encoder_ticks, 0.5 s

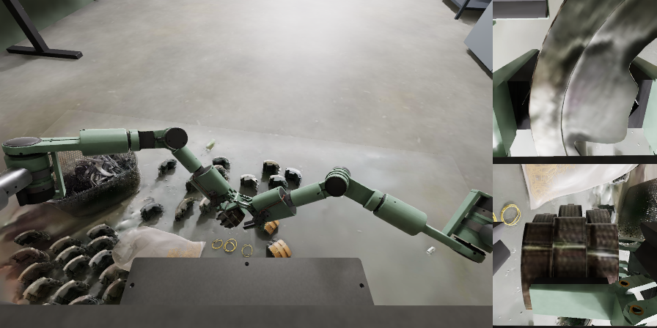R joints 131 -76 -134 -82 74 52 -115, 456 35 235, 5 78 -62, 31 58 75, 75. L joints 28 75 -10 -68 -110 52 144, 490 32 205, -31 -58 -75, 5 78 -62, 35. Torso joints 54. Base. Camera 107 0 928, 64 0 -77, 0 -100 0
3535,1188,523,1115,2894,2637,743,75,2370,2904,1938,1279,799,2639,3692,35,54,0,0,2048

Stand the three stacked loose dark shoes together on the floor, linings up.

3535,1175,517,1134,2892,2628,735,75,2370,2904,1938,1279,799,2639,3692,20,54,0,0,2048
